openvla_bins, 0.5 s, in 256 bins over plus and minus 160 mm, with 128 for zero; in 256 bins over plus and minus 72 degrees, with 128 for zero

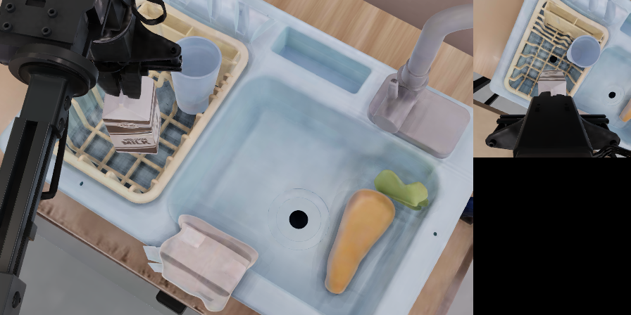R -92 -62 619, 0 36 93, 100 6 -2, 3. Camera 710, 0 -36 -93

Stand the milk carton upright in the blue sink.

169 130 85 127 138 154 0
